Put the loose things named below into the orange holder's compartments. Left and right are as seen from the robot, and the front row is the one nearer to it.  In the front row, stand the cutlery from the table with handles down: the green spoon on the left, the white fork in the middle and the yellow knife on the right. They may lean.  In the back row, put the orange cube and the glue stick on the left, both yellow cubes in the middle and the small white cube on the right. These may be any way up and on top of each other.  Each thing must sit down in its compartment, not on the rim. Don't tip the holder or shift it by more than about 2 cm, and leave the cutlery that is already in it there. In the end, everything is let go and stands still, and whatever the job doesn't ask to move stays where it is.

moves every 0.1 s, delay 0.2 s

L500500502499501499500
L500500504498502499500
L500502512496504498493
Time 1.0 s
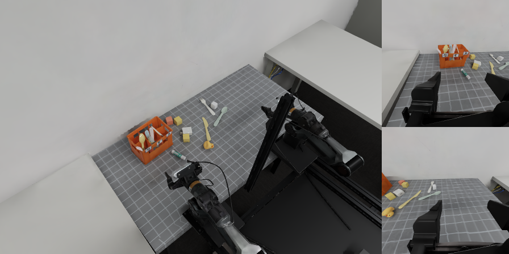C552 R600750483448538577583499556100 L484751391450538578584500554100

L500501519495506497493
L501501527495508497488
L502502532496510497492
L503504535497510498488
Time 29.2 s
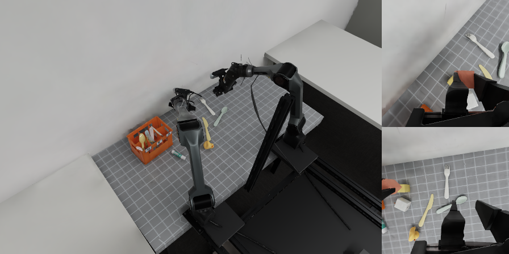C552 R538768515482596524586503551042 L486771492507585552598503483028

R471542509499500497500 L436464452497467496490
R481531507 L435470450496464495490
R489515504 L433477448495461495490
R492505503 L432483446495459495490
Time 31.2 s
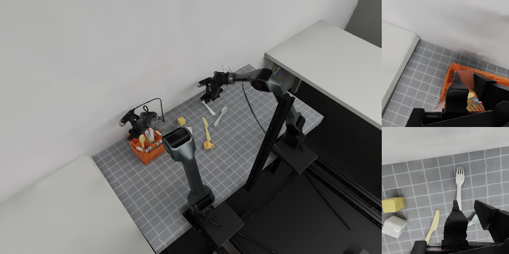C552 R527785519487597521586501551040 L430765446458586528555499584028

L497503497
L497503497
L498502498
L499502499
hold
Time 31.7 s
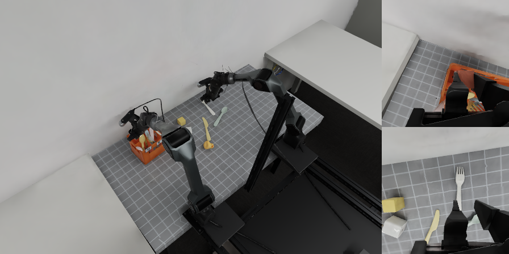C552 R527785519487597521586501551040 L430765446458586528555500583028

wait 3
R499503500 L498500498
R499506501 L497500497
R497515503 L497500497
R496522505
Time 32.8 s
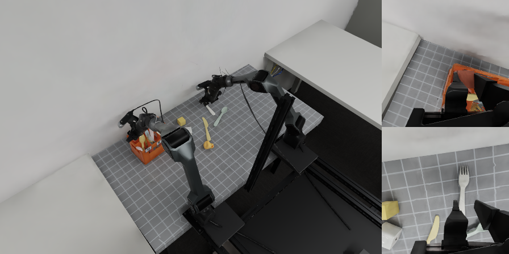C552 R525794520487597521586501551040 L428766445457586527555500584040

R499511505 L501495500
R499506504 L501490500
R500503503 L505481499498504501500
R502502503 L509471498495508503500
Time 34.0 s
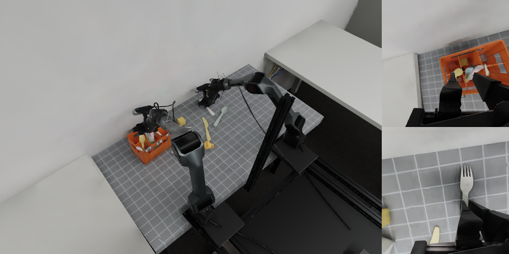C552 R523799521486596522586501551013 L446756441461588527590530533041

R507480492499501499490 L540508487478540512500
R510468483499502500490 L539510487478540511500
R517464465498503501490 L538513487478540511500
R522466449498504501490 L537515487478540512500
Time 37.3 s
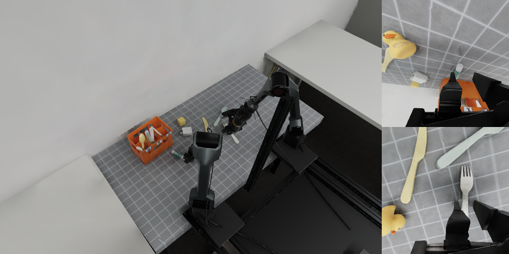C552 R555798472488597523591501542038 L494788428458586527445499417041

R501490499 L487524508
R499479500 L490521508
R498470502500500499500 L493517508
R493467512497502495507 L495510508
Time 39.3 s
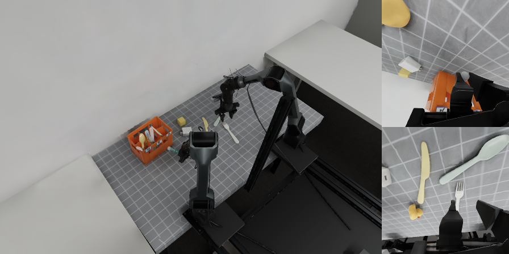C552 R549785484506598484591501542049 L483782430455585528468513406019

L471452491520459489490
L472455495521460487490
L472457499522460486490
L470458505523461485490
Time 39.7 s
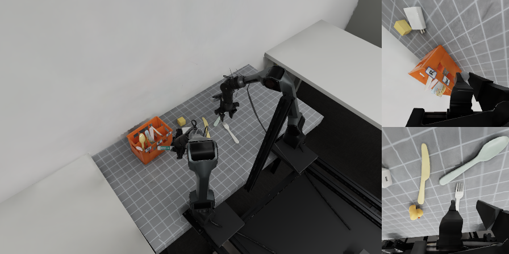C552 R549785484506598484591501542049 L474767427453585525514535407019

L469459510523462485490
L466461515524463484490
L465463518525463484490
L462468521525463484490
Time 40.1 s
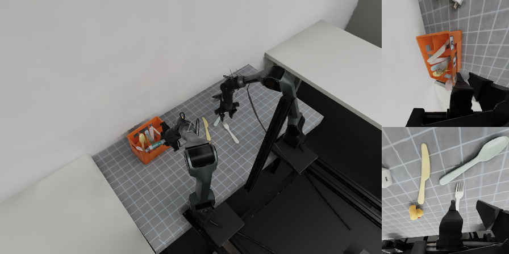C552 R549785484506598484591501542049 L463755430456586525556549433019

L460473524525464484490
L459477525525464484490
L458480525525464484490
L458484526526464483490
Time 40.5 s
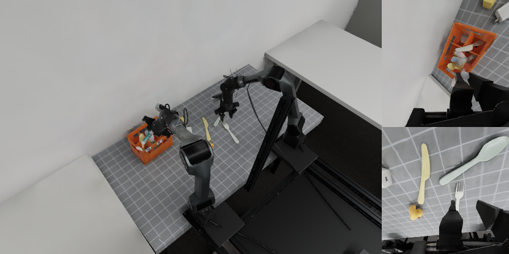C552 R549785484506598484591501542049 L450747438459586531584549476019

L458487526526463483490
L459490526525463482490
L460492526526464483490
L465495523524466483490
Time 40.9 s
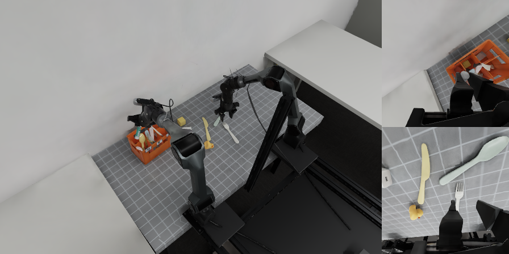C552 R549785484506598484591501542049 L436745447460584536591533524019

L469497521522468484490
L477496517518476488490
L484495512513483491490
L492493507508491496490
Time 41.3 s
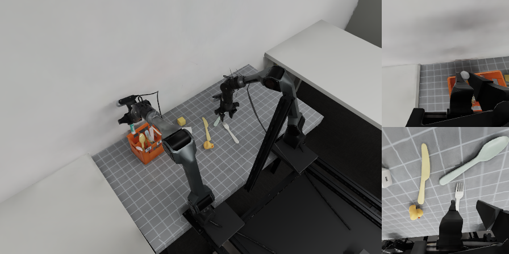C552 R549785484506598484591501542049 L425747453461583540579508560019

L496491505506495499490
L499491503504498500490
L499491503503499501490
L499491503503499501490
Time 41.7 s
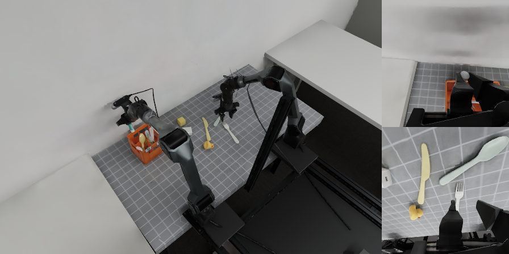C552 R549785484506598484591501542049 L423747454462583541575502566019

L498491502503499501490
L499492502
L499492502
L499493501
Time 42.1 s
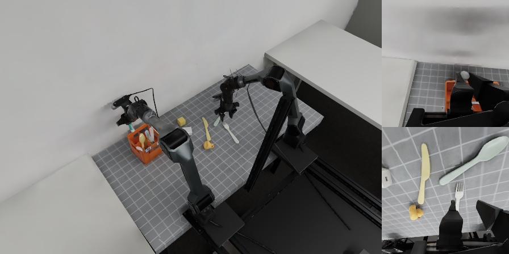C552 R549785484506598484591501542049 L423747455461583541574501567019

L500494501
L500496500
L500498500
hold
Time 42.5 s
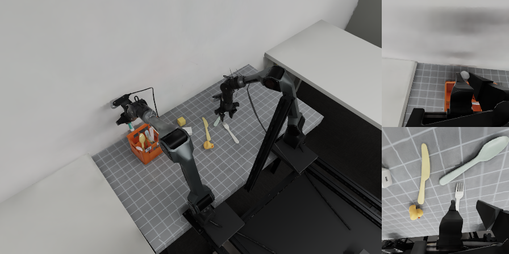C552 R549785484506598484591501542049 L423746455461582542574501567019

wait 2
L501503500
L502506499
L505516497
L508526494
L510533491
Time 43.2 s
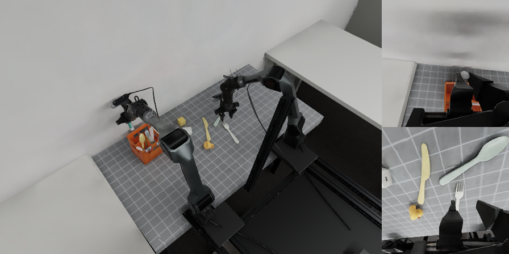C552 R549785484506598484591501542049 L423746455460581544574500567019

L511535490
L511533490
L511531491
L510528492
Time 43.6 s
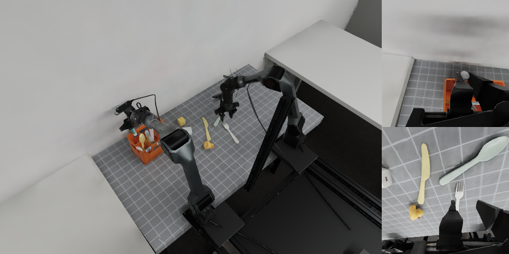C552 R549785484506598484591501542049 L426756452461581543573499568019

L510526493
L509521495
L508516496
L506511498
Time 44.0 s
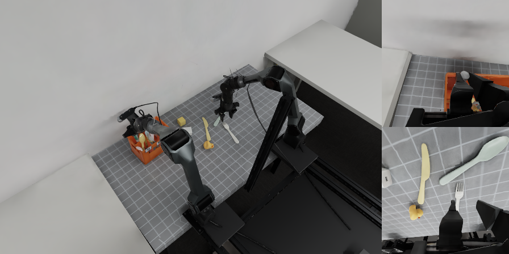C552 R549785484506598484591501542049 L428763449460581543573499569019

L506508499498502500490
L505506500498502500490
L505506500498502500490
L505506499497502500490
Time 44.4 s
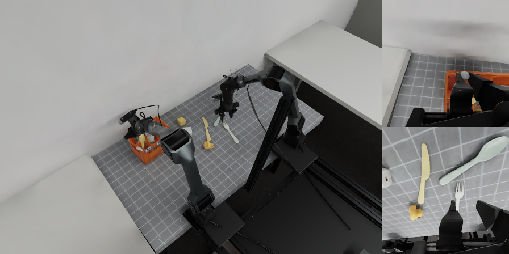C552 R549785484506598484591501542049 L428764449460581543573499569019

L505506499497502500490
L505506499
L503505499
L502504499
L501503499
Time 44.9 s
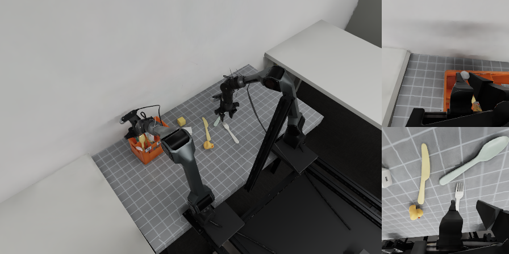C552 R549785484506598484591501542049 L429765449460581543574501567019

L501503498
L501503499
L500502499
hold
hold
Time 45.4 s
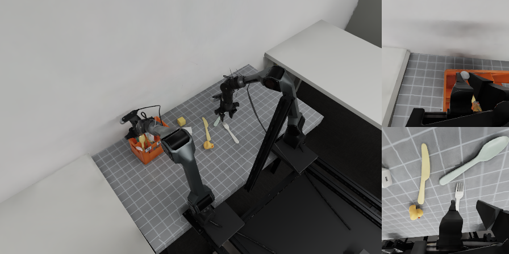C552 R549785484506598484591501542049 L429765449460581542574501567019

hold
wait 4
L500499500501500500514
L499499500501500500511
L499499500501500500508
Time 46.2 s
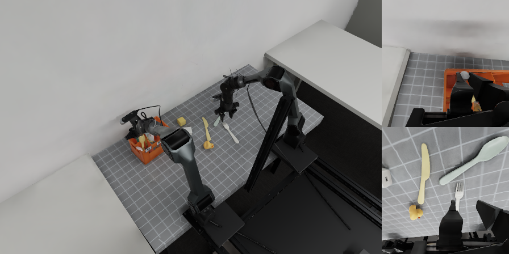C552 R549785484506598484591501542049 L430766449461582542574501567020

hold
L499494499
L500490499
L503479499499500500500
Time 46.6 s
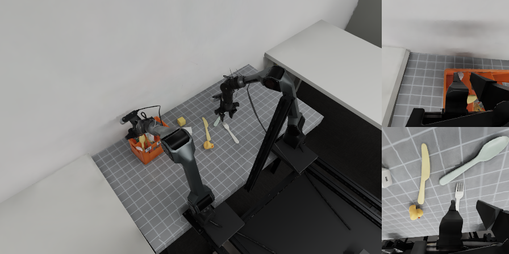C552 R549785484506598484591501542049 L430766449461582542574501567029

L506468500498500500500
L519466511494501498512
L532470522491502495512
L549481535490502493519
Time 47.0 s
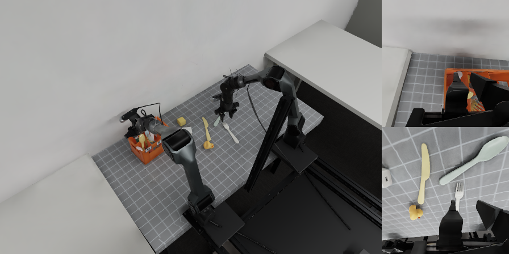C552 R549785484506598484591501542049 L431759449461583540574502567033

L558491542489501492513
L564504545491500493514
L565510545493500494508
L563519543495502494506
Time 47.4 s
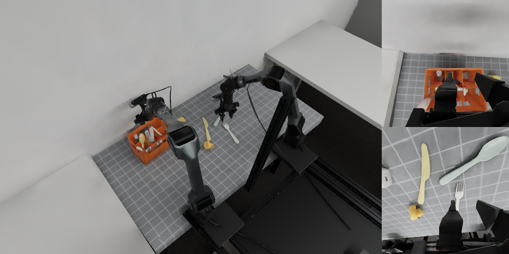C552 R549785484506598484591501542049 L448754463469589533577503564055

L561525542496503495500
L558535538497504496500
L557543535497505496500
L547548530497505497500
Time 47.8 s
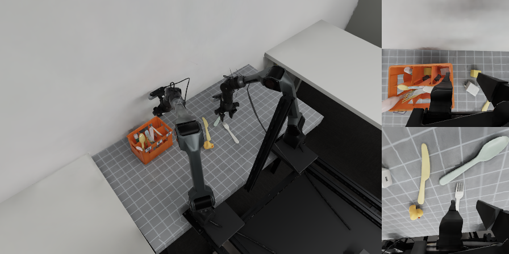C552 R549785484506598484591501542049 L469762478475592530579501561061

L538549527498505498500
L523538520500503498500
L512526515
L505511509
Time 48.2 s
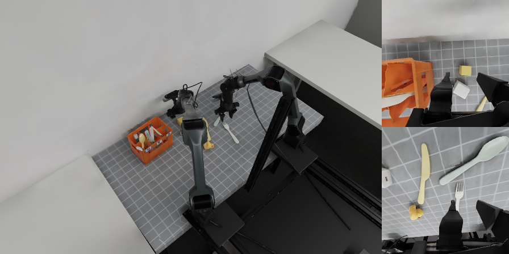C552 R549785484506598484591501542049 L483779485480594527583502556061

L502502507
L502498505
L502497504
L502498503
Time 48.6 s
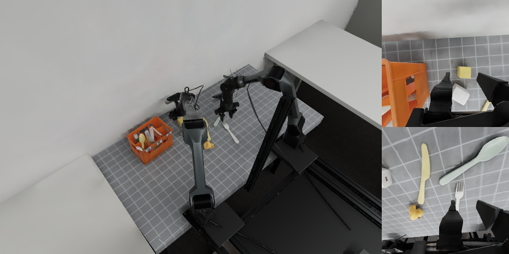C552 R549785484506598484591501542049 L483782487480594527583501556061

L503499503
L502499502
L502499501
hold
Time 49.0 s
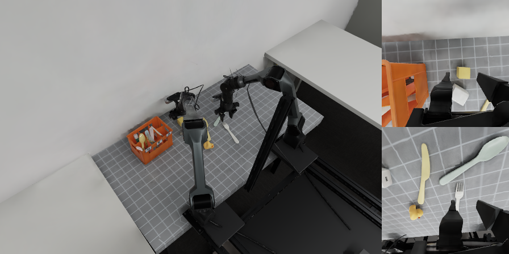C552 R549785484506598484591501542049 L483782487480594528583501556061

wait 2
L503503500
L507506501
L510515502
L510524503
L506530504
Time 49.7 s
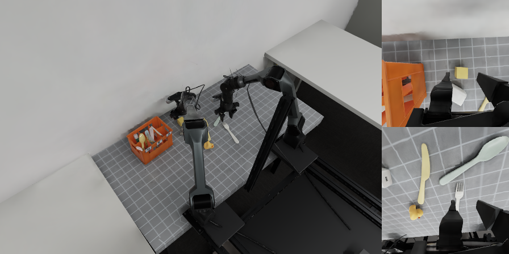C552 R549785484506598484591501542050 L486782489481594530583499556061

L500532504
L497526504
L495518505
L495509504
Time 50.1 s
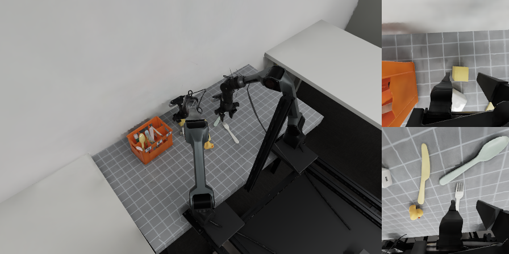C552 R549785484506598484591501542050 L488793489481594528583500556061

L495504503
L495501501
L495500501
L495500500500500501460
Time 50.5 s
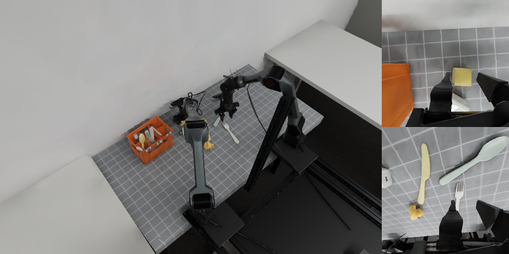C552 R549785484506598484591501542050 L488795490481594528583500556061

L495500500500500501460
L495501500500500501460
L495501500500500501472
L496495499500500501474
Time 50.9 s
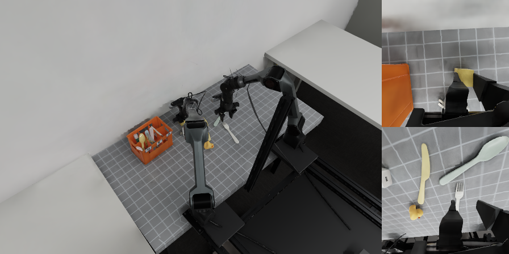C552 R549785484506598484591501542050 L488795491481594529583500556028

L497489499500500500473
L494472496500498500474
L489455493500496501490
L479438486501493501490
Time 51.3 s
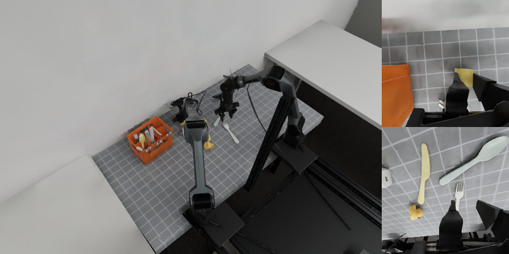C552 R549785484506598484591501542050 L487794490480594528583501556028

L470429480502491501490
L462429473502491499490
L457433466501492498490
L452445459500496497490
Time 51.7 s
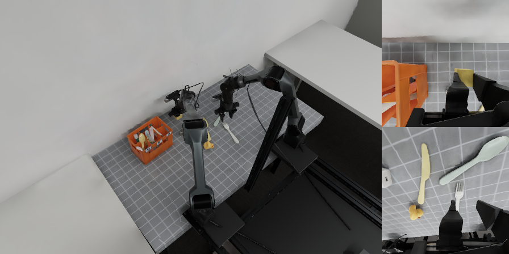C552 R549785484506598484591501542050 L478773487476592530578500562028

L450454456500498496490
L446470451497500495490
L444481448495500495490
L449496447492500496490
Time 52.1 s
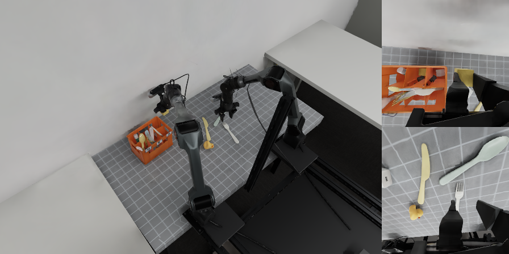C552 R549785484506598484591501542050 L460755476477592531575496566028

L455506448490500496490
L470515460491500497490
L484520472492501497490
L497523485495501497490
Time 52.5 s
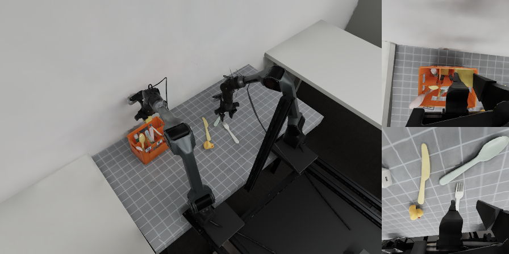C552 R549785484506598484591501542050 L441755460479595523573500568028

L502526493498501498490
L503528498
L503528499
L502522499
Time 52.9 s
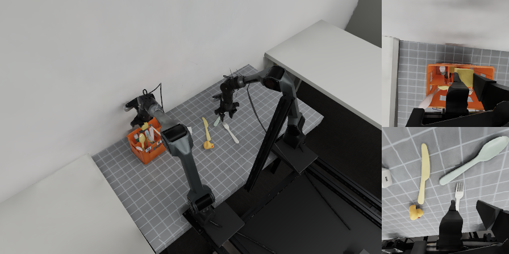C552 R549785484506598484591501542050 L440762457480596520574501568028

L502516499
L502510498
L502506498
L502504497
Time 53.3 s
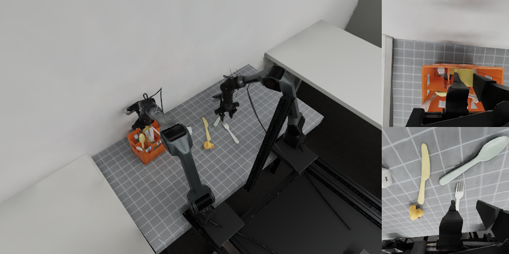C552 R549785484506598484591501542050 L441767457481596520574501567028

L502504497
L502504497
L502504498
L502503498
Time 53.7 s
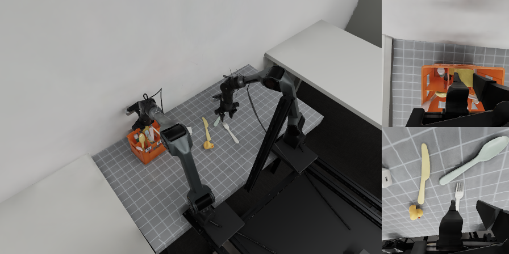C552 R549785484506598484591501542050 L441767457481596520574501567028

L501502499
hold
hold
hold
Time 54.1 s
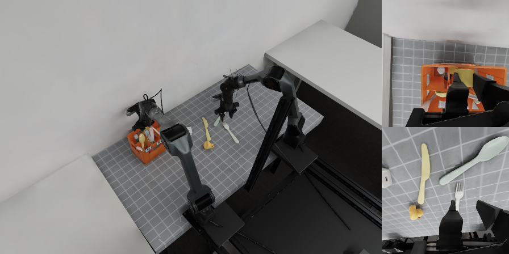C552 R549785484506598484591501542050 L441768456481596520574501567028

R500503500 L501500500500500499516
R500506499 L501500500500500499516
R501515497500499500500 L501500500500501500513
R501522496500498500500
R502529494 L500495499
R503531492500497500500 L499490499
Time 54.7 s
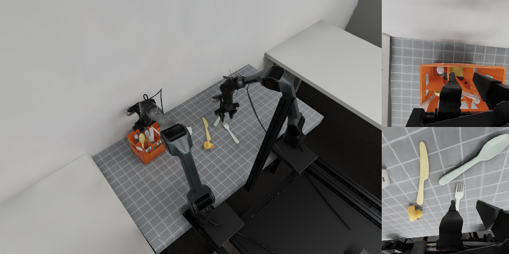C552 R550788484507598483591501541050 L441768456482596520574500567042

R503527492 L503477493
R502522493 L506463488502501502500
R501514495 L515452473505502503500
R501509496 L523449460507502504500
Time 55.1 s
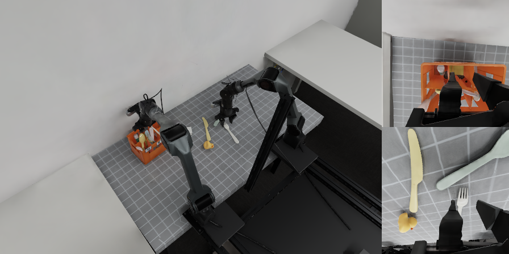C552 R550796483507598484590501543050 L442765455482596519575501567042

R502506497 L531456447509503505500
R502504497 L535462443511503506500
R502503496500498500460 L537470441513504508505
R502503496500499500460 L538475441513504509505
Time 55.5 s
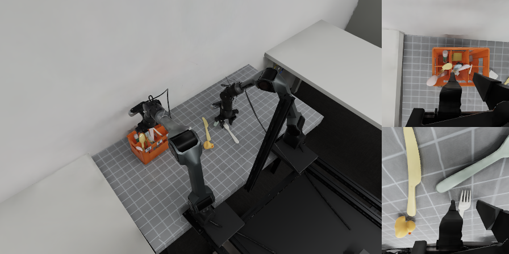C552 R550798483507598484590501543050 L451750439479594527576499565042

R502503497500499500466 L538481443515504510500
R502503497500499500477 L537486444516504510500
R502496497500499500477 L534490449517503512500
R501490497500499500477 L533492453518503513500
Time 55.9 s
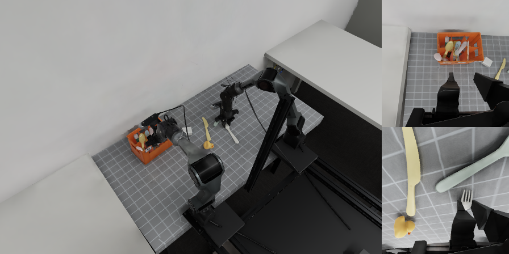C552 R550798483507598484590501543025 L465744418472587541579496561046

R491474496503496504490 L529494459519503514500
R480459497507493508490 L526495464519503515500
R462448493513487517490 L523495470520503516500
R448444491518482523490 L520495474521503517500
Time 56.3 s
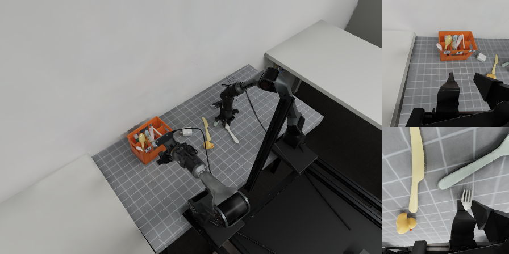C552 R548793481503599487589504546025 L475743402463572558582496557046

R438441488521479529490 L516495479520503517500
R434441486522477533490 L513495484519503517500
R434440485522477534490 L509495490514502514500
R434439484522476535490 L506495495510502511500
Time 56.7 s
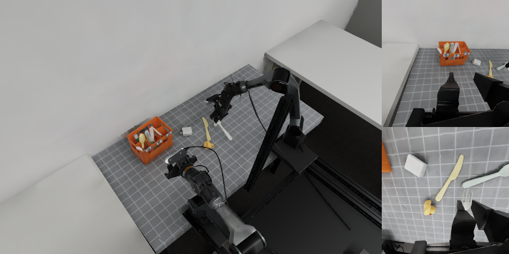C552 R531776476477597504573515567025 L481742394453549573583497555046

R434438483522476535490 L503495498506501507500
R433437482522476535490 L501495500504500504500
R433436480521476535490 L500495501502500502500
R432433478520476536490 L500496501
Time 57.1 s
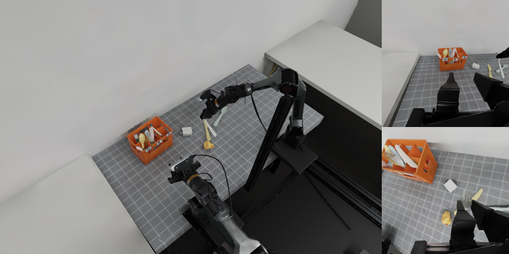C552 R510759470441580513546519587025 L482742392451540578584500554046

R431431475518476537490 L500496501
R431433472517475536490 L499496501
R432438465516473535490 L499496500
R434441460514470535490 L499497500
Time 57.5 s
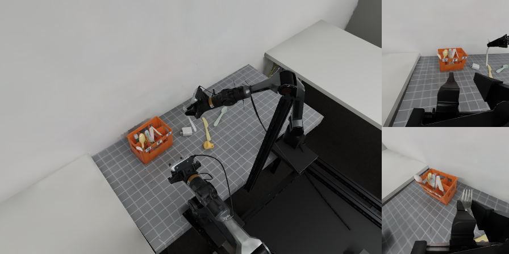C552 R488742463414551507515512598025 L483742393451539578585500553046

R441451455513468532490
R449461453512466529490
R465475462509472521490
R479485474506478514490
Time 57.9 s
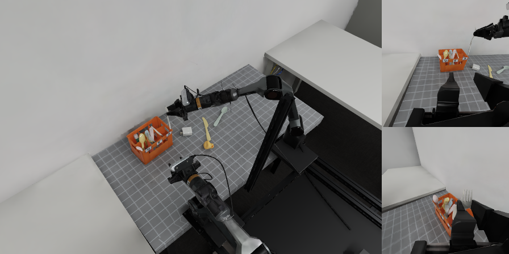C552 R467729449404519480479496598025 L482741392450538578584500554046

R490489489503488508490
R496488498501495505490
R499487503501499503490
R499487504
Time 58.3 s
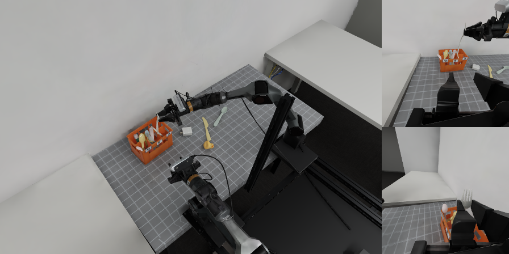C552 R462729442408512462461488591025 L482741392450538578584500554046

R499487504500500503490
R499486504500500503490
R499489504
R500492503
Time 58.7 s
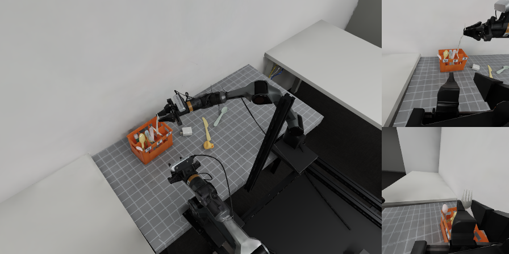C552 R461728442408511462461488591025 L482741392450538578584500554046

R500495501
R500497500
R500497499
hold
